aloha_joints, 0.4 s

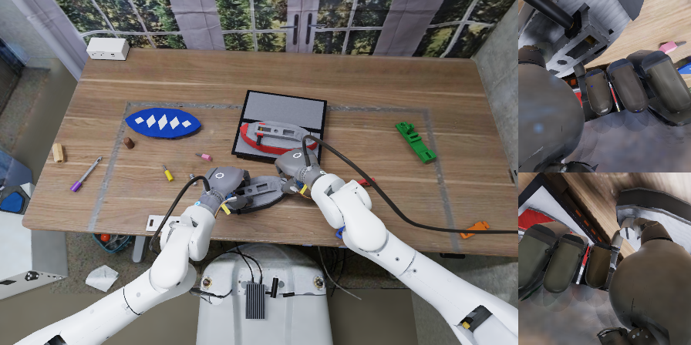R joints -47 -47 -43 -128 -56 -23 41, 462 -68 65, 1 0 -100, -100 -6 -1, 16, tips -63 -150 225, -62 -176 225, -31 -144 132, -12 -150 120, 3 -158 114. L joints 57 42 47 -131 55 44 -22, 434 34 58, 6 -26 -96, 98 21 0, 28, tips -67 146 221, -66 184 222, -29 146 128, -12 151 120, 5 160 111. Camera 121 -9 855, 42 1 -91, 0 -100 -2
[0.997, 0.740, 0.813, -2.295, 0.961, 0.774, -0.378, 0.30, -0.067, 0.146, 0.221, -0.066, 0.184, 0.222, -0.029, 0.146, 0.128, -0.012, 0.151, 0.120, 0.005, 0.160, 0.111, -0.820, -0.818, -0.742, -2.229, -0.984, -0.401, 0.724, 0.17, -0.063, -0.150, 0.225, -0.062, -0.176, 0.225, -0.031, -0.144, 0.132, -0.012, -0.150, 0.120, 0.003, -0.158, 0.114]

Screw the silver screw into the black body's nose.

[0.994, 0.737, 0.814, -2.293, 0.964, 0.778, -0.381, 0.00, -0.067, 0.146, 0.221, -0.066, 0.184, 0.222, -0.029, 0.146, 0.128, -0.012, 0.151, 0.121, 0.005, 0.160, 0.111, -0.839, -0.722, -0.810, -2.247, -1.157, -0.636, 0.823, 0.00, -0.063, -0.150, 0.225, -0.062, -0.176, 0.225, -0.031, -0.144, 0.132, -0.012, -0.150, 0.120, 0.003, -0.158, 0.114]
